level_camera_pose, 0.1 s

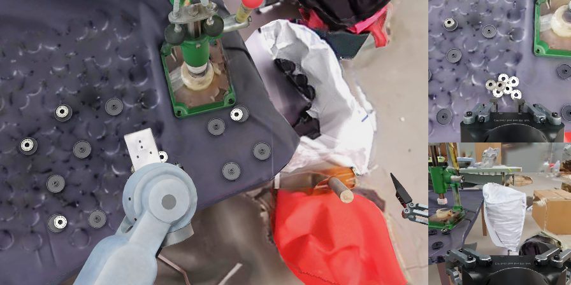R 335 1105 238, -43 29 85, 89 0 45, 103. L -99 1162 221, -10 95 28, 95 0 31, 28. Camera 1215, 0 97 23, 100 0 0
R584776310457529585589500545103 L475790305490595528595500531028

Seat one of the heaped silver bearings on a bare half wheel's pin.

L476791306489595528594501534028
